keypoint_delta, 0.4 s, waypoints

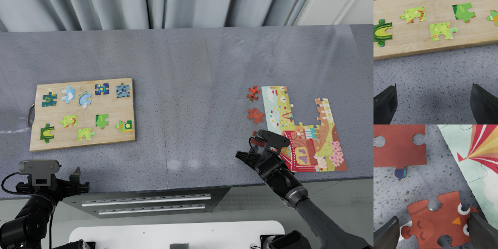R 258 846 258, 16 92 37, 92 0 -39, 57. L -309 755 197, -3 69 72, 100 3 1, 69. Camera 859, 3 91 41, 100 -3 0

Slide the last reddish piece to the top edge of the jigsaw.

R503505487491507496516501484 L497508510506510490497513488
